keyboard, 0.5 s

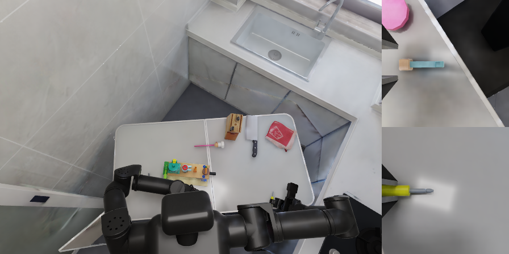R 475 1351 42, -16 97 20, 92 22 -32, 14. L 4 1311 53, 1 100 2, -88 0 47, 35. Camera 1373, 0 93 35, 100 0 0

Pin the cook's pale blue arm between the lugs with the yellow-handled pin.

R> x12 L> a3 f27 w3 q1 x1
